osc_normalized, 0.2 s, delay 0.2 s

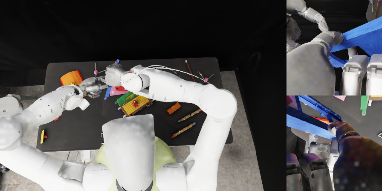R 462 103 337, 50 13 -86, -24 -93 -28, 34, tips -43 -71 201, -39 -112 199, -20 -74 103, 1 -77 96, 20 -84 87. L 449 125 293, -4 -99 -13, 69 7 -72, 17, tips -42 80 196, -41 106 197, -20 74 102, 0 76 96, 18 82 86. Camera 58 -20 1217, 33 -2 -94, -3 -100 1

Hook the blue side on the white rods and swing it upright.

[0.016, -0.003, -0.010, 0.001, 0.000, -0.009, 0.23, 0.000, 0.000, 0.000, 0.000, 0.000, 0.000, 0.000, 0.000, 0.000, 0.000, 0.000, 0.000, 0.000, 0.000, 0.000, 0.000, 0.000, 0.000, 0.000, 0.000, 0.000, 1.00, 0.000, 0.000, 0.000, 0.000, 0.000, 0.000, 0.000, 0.000, 0.000, 0.000, 0.000, 0.000, 0.000, 0.000, 0.000]
